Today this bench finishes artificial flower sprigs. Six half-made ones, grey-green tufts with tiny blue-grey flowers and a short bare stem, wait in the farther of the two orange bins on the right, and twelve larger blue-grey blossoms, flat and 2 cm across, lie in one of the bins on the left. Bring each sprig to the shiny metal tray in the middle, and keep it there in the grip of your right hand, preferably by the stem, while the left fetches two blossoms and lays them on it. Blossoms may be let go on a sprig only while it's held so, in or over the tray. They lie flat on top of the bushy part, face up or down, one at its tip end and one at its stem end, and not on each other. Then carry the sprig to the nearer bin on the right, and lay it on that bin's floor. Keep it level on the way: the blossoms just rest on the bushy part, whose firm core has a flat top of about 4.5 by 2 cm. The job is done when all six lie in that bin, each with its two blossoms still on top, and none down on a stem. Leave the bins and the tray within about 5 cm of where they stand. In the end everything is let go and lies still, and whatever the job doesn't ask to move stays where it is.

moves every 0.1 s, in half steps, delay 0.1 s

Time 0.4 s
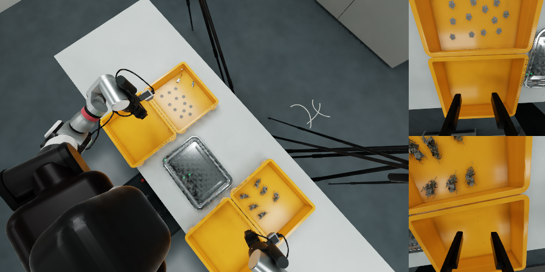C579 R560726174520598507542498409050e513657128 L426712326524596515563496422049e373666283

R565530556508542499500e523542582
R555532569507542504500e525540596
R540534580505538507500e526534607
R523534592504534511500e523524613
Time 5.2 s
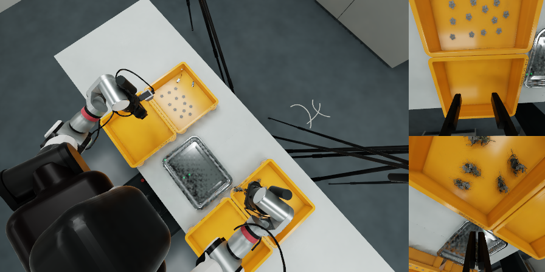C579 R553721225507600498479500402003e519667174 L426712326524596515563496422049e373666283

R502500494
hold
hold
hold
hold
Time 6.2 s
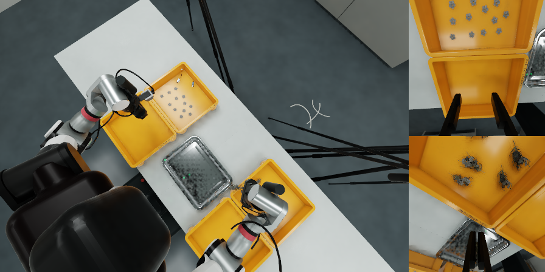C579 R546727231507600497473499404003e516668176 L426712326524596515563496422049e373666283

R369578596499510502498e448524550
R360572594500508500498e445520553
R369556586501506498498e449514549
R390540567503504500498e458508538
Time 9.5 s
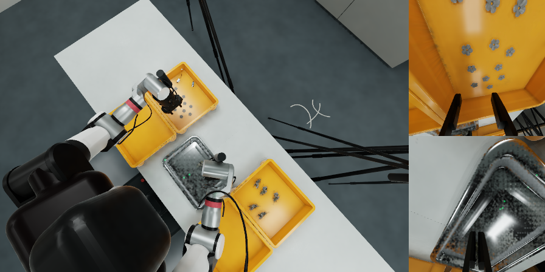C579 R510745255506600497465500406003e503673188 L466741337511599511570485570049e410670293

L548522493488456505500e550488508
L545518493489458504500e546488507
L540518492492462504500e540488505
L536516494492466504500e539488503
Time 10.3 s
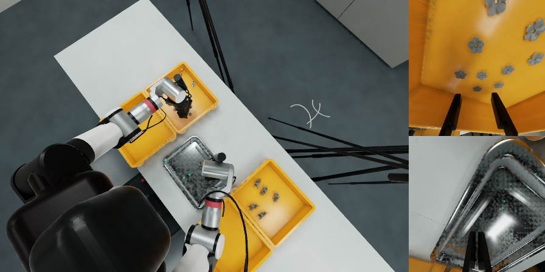C579 R510745255506600497465500406003e503673188 L480748335501600501524499597049e425665295

L511504496497488503500e517492501
L507502498499494502500e510496500
L504500498e504498501
hold
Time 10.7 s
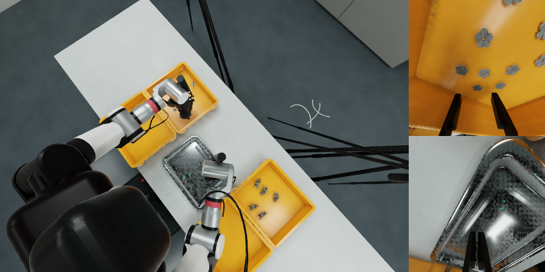C579 R510745255506600497465500406003e503673188 L481748334499600500519500598049e427664295

hold
hold
hold
L502502501500500500483
L502504501500500500483
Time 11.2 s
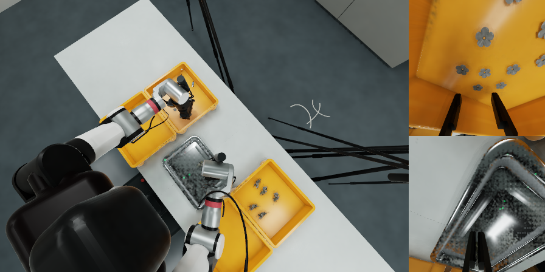C579 R510745255506600497465500406003e503673188 L481748334500600500519500598042e427664295

L500504500500500500490
L501506498
L501506498
L501506498
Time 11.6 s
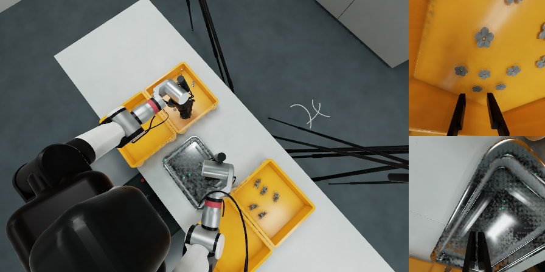C579 R510745255506600497465500406003e503673188 L481749334499600500518500598032e428664295

L501506498
L501506498
L501506498
L501504498
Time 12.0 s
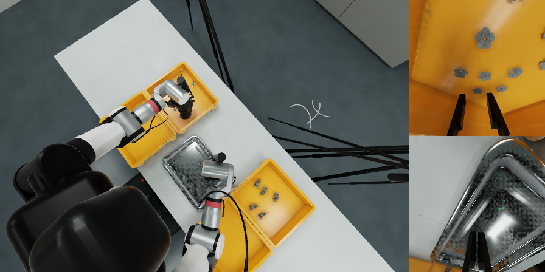C579 R510745255506600497465500406003e503673188 L481750334499600500518500598032e428664295

L501504498
L501506498
L501506498
L503506497
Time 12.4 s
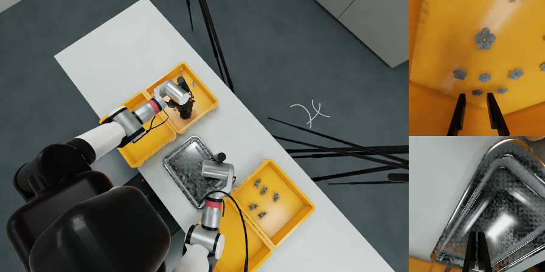C579 R510745255506600497465500406003e503673188 L481751334499600500518500598032e429663295

L504506498
L501506498
L501504498
L501506498
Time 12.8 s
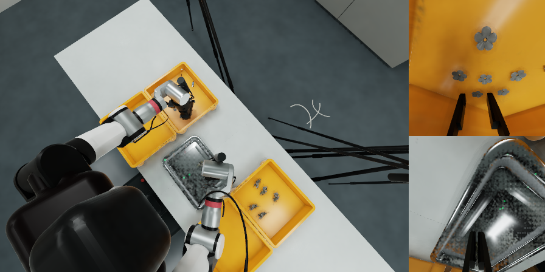C579 R510745255506600497465500406003e503673188 L481752334499600500518500598032e430663295

L501506498
hold
L501502498
L501504498
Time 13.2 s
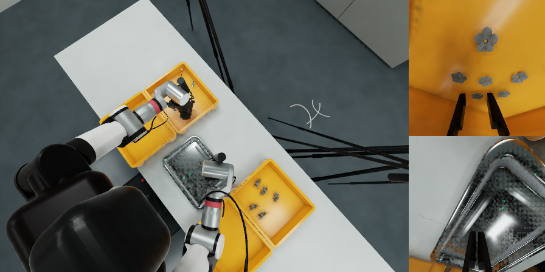C579 R510745255506600497465500406003e503673188 L481753334499600500518500598032e430663295

L501506498
L501506498
L501506498
L501506498
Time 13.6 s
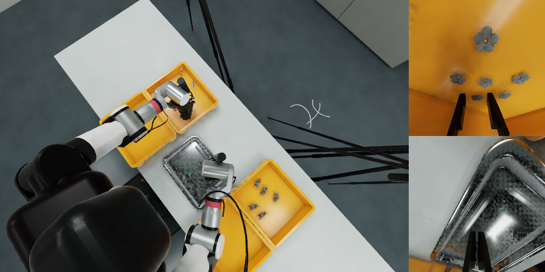C579 R510745255506600497465500406003e503673188 L481754335500600501519500598032e431662296

L500508497
L500500500
L500500500
hold
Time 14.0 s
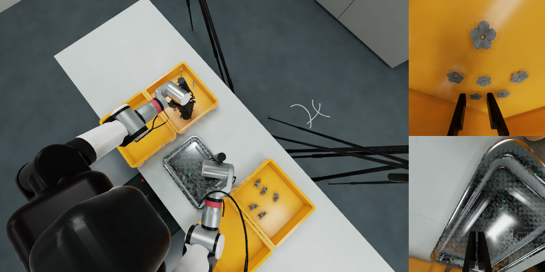C579 R510745255506600497465500406003e503673188 L482754335500600500519500598032e432661296

L499500502
L497500500
hold
L497502500500500500481
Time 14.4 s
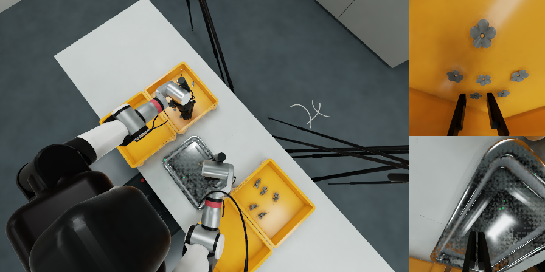C579 R510745255506600497465500406003e503673188 L482753335500600500519500598032e432661296

L496502499500500500481
L495484496501500498490
L492468494500500500495
L493438489500500500495
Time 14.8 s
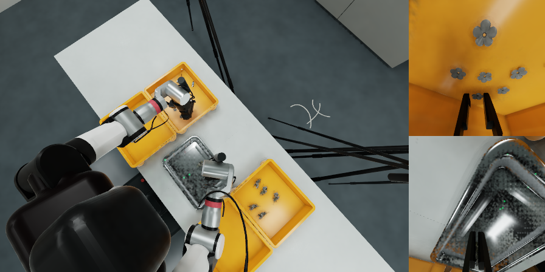C579 R510745255506600497465500406003e503673188 L482750334500600500519500598019e428664295

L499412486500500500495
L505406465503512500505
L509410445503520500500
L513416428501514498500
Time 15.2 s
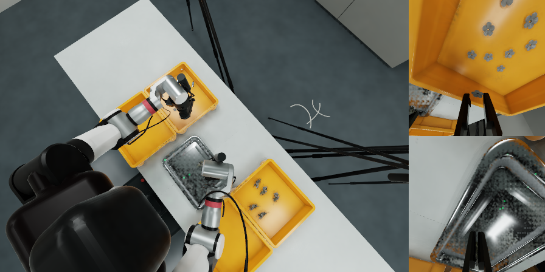C579 R510745255506600497465500406003e503673188 L482731327500600500525500597014e421668293

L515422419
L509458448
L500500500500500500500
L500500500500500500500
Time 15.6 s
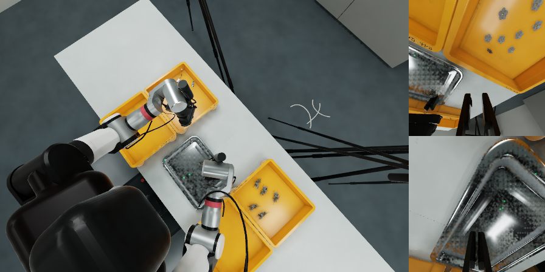C579 R510745255506600497465500406003e503673188 L484723317500600500527500596014e419670290

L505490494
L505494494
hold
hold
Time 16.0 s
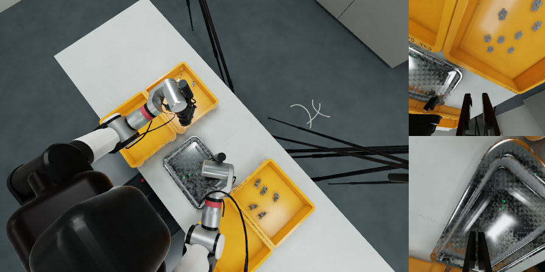C579 R510745255506600497465500406003e503673188 L485721317501600500527499596014e419670290

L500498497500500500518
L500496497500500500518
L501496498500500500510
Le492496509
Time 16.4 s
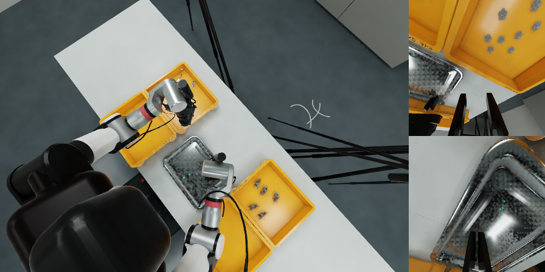C579 R510745255506600497465500406003e503673188 L485721317500600500527499596031e419670290

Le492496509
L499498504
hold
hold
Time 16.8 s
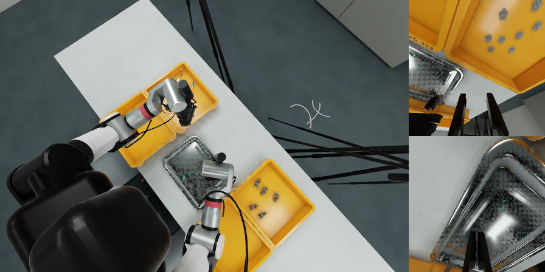C579 R510745255506600497465500406003e503673188 L485721316500600500527500596031e419670291

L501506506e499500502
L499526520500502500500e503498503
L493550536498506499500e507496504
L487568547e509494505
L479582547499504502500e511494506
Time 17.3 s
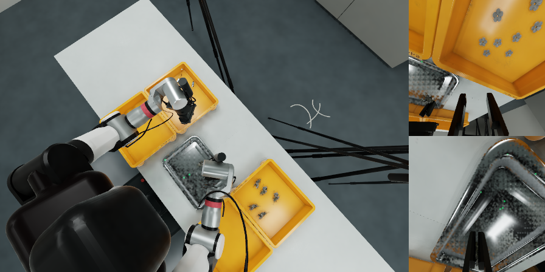C579 R510745255506600497465500406003e503673188 L484730323501600500530500595031e420669292

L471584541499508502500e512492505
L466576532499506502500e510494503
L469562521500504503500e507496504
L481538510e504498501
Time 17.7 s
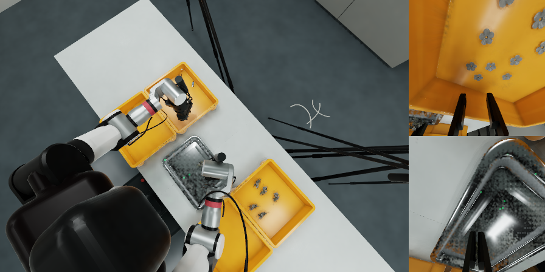C579 R510745255506600497465500406003e503673188 L477746330500600500535500594031e422668293

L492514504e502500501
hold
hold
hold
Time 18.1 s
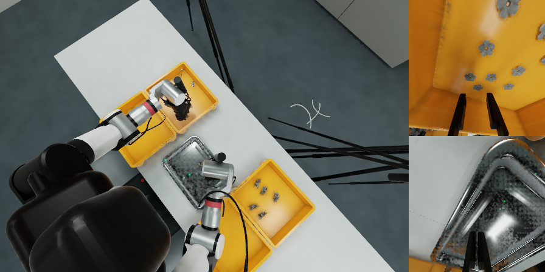C579 R510745255506600497465500406003e503673188 L476748331499600500535500594031e423667293

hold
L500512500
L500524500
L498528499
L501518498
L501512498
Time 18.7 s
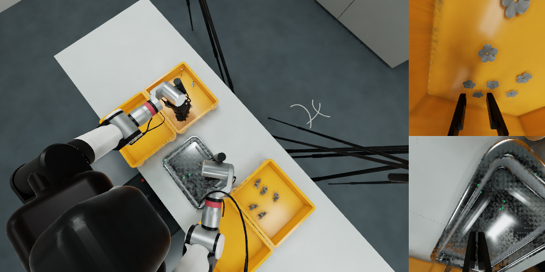C579 R510745255506600497465500406003e503673188 L475753331499600500535500594031e424667293

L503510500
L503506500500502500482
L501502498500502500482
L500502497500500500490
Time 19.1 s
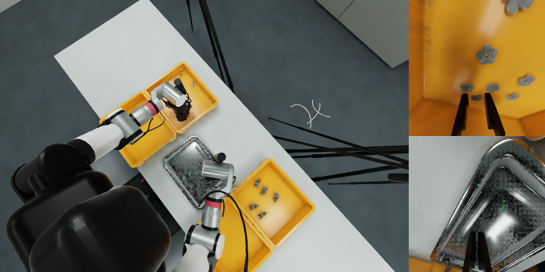C579 R510745255506600497465500406003e503673188 L476754331500600500535500594019e425666294

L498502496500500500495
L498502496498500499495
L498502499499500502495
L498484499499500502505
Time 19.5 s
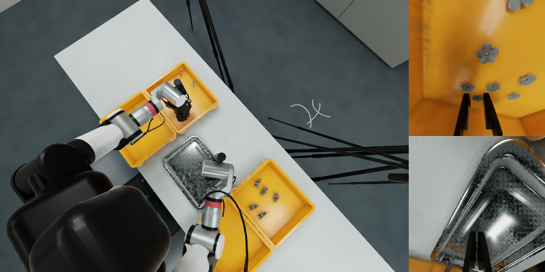C579 R510745255506600497465500406003e503673188 L476754331500600500536500593019e424667293

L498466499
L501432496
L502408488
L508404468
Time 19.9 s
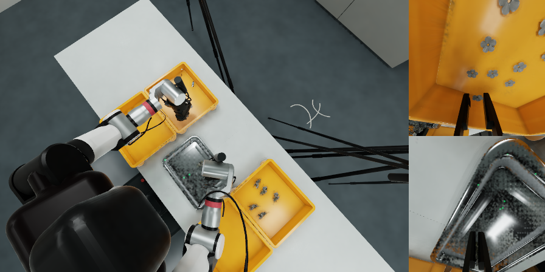C579 R510745255506600497465500406003e503673188 L477741329499600499536501593019e421668292

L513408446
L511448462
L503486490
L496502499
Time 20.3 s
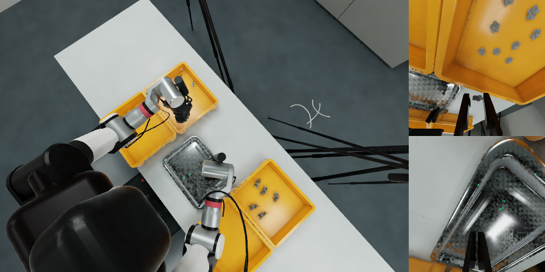C579 R510745255506600497465500406003e503673188 L479729322500600500536500593019e418671290

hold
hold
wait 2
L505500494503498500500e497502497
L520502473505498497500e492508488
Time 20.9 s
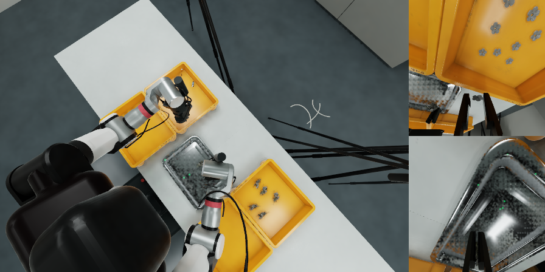C579 R510745255506600497465500406003e503673188 L479729322500600500535500594019e417671289

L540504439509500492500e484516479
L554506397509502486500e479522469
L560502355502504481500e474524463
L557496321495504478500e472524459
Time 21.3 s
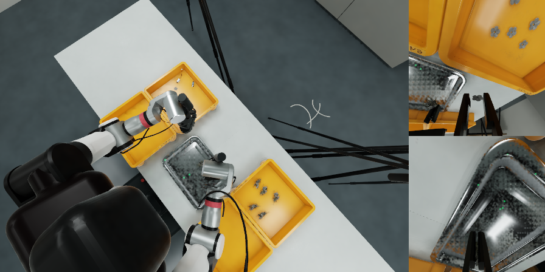C579 R510745255506600497465500406003e503673188 L489730303509599505533492594019e413675284

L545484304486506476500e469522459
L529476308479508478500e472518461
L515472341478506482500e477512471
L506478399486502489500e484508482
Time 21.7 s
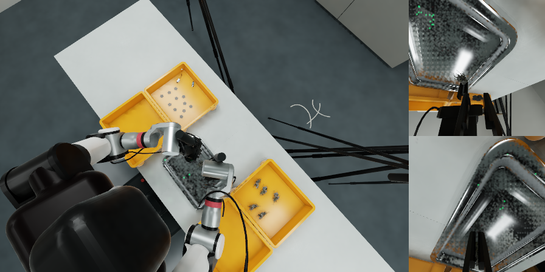C579 R510745255506600497465500406003e503673188 L496725265524597493535498594019e408678278

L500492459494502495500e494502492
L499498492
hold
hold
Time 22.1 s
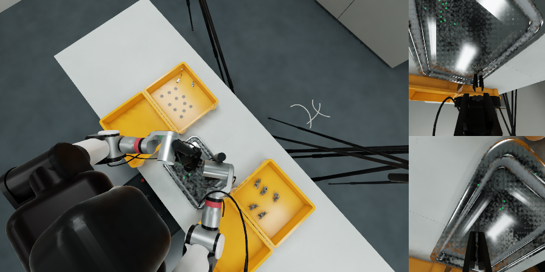C579 R510745255506600497465500406003e503673188 L496724260526596490535500594019e406679276

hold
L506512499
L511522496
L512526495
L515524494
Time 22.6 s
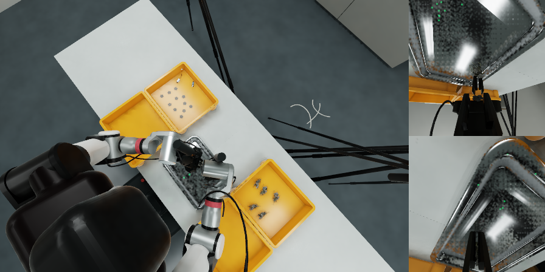C579 R510745255506600497465500406003e503673188 L498728260526596490535500594019e407679275

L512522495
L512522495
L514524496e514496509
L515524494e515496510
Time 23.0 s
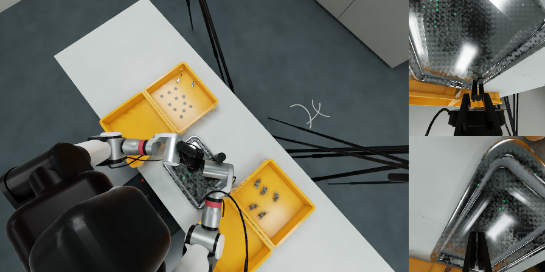C579 R510745255506600497465500406003e503673188 L500733259527596490535500594019e409679274

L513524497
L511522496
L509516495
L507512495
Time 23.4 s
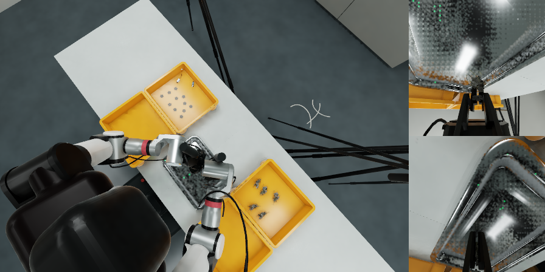C579 R510745255506600497465500406003e503673188 L502737258526596490535500594019e410679275

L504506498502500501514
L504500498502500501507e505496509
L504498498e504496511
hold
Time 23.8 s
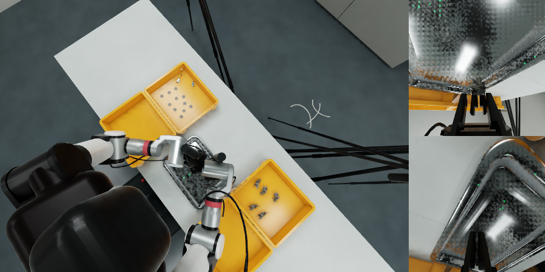C579 R510745255506600497465500406003e503673188 L502738258526596490535500594026e411679275

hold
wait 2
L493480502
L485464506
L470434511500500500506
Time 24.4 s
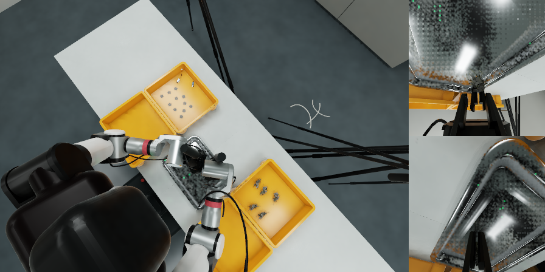C579 R510745255506600497465500406003e503673188 L501734258526596490535500593026e410678277

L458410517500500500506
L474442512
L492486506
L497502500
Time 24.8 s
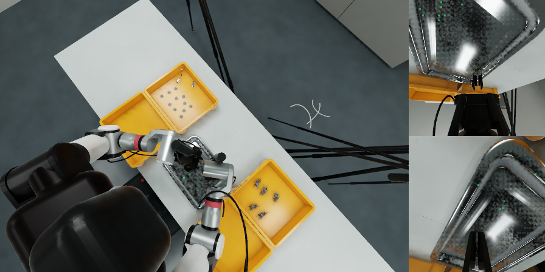C579 R510745255506600497465500406003e503673188 L496723260527596490536500593031e407677280

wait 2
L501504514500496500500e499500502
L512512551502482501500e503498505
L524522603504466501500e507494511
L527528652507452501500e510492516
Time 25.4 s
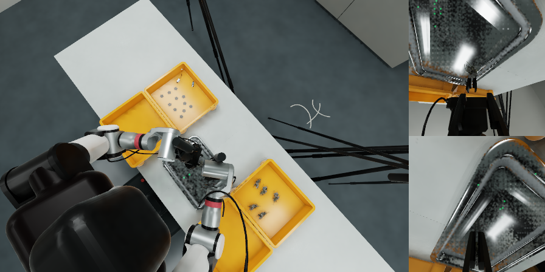C579 R510745255506600497465500406003e503673188 L498726271526596494523499597031e407677282

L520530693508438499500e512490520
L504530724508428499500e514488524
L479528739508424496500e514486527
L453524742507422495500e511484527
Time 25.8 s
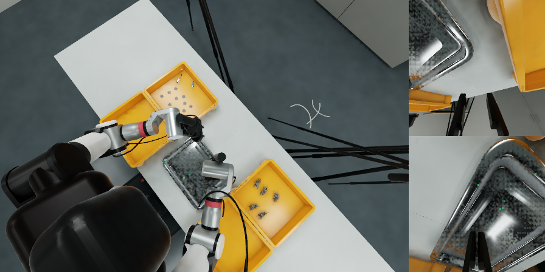C579 R510745255506600497465500406003e503673188 L499732315525596513473494596031e409674286

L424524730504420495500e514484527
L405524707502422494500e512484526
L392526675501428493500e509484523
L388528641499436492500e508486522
